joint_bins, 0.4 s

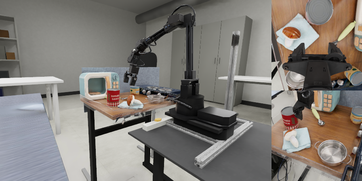R joints 8 3 20 11 55 94, 322 72 116, 18 16 -97, 98 -4 17, 56. Camera -323 506 208, 79 -59 -17, -60 -80 1

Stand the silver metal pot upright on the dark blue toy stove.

99 128 128 121 144 110 155
